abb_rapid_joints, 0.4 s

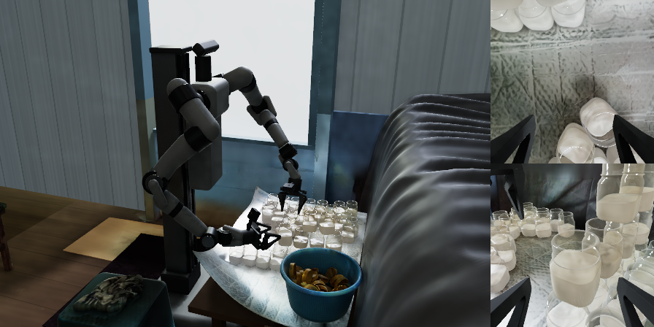R joints 46 28 -5 -101 3 -38 -29, 322 -79 139, 76 64 -8, 64 -77 -1, 74. L joints -21 57 -60 -110 -9 19 -44, 356 111 149, -5 -42 -90, -99 12 0, 67. Torso joints 480. Base. Camera 619 -1582 978, -25 91 -34, 97 26 0
T_ROB_R: MoveAbsJ [46.0,28.0,-5.3,-100.9,2.9,-38.0,-29.5], vmax, fine, tool0;
T_ROB_R: g_MoveTo 74.5;
T_ROB_L: MoveAbsJ [-20.6,57.3,-59.9,-109.8,-9.1,18.6,-43.7], vmax, fine, tool0;
T_ROB_L: g_MoveTo 67.2;
Set_torso [480.0];
Set_base [0.0,0.0,0.0];

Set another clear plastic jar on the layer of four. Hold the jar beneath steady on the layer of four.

T_ROB_R: MoveAbsJ [44.8,30.2,-6.9,-100.2,3.2,-38.7,-27.0], vmax, fine, tool0;
T_ROB_R: g_MoveTo 73.9;
T_ROB_L: MoveAbsJ [-20.0,57.5,-60.3,-105.3,-14.5,10.0,-45.4], vmax, fine, tool0;
T_ROB_L: g_MoveTo 67.8;
Set_base [-0.1,0.1,0.0];
